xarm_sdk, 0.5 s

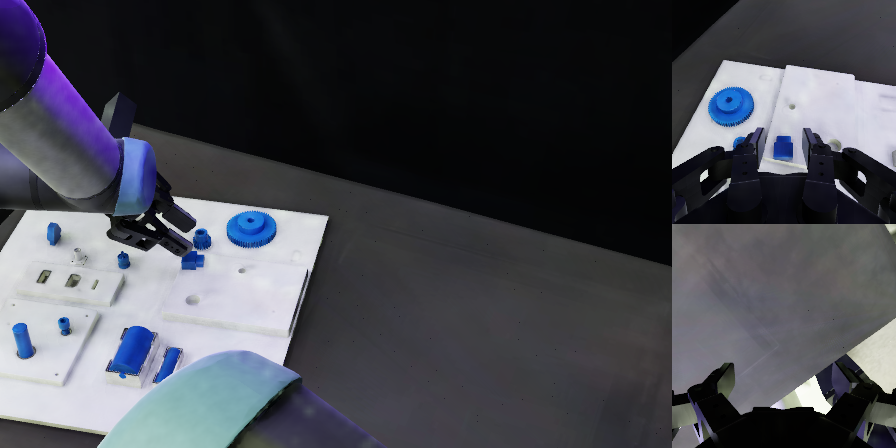R 328 -248 311, -1 1 -100, -67 -75 0, 85. L 516 354 72, 24 -66 -71, -94 -34 0, 35. Camera -317 -148 911, 71 26 -66, 34 -94 0
right.set_servo_cartesian([327.6, -248.4, 310.6, 179.8, 0.9, -41.8])
right.set_gripper_position(850)
left.set_servo_cartesian([516.1, 353.6, 72.3, 179.7, -44.8, -70.0])
left.set_gripper_position(350)

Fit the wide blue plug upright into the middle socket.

right.set_servo_cartesian([327.5, -248.4, 310.5, 179.8, 0.9, -41.8])
left.set_servo_cartesian([515.9, 354.4, 51.0, 180.3, -45.0, -71.5])
left.set_gripper_position(351)
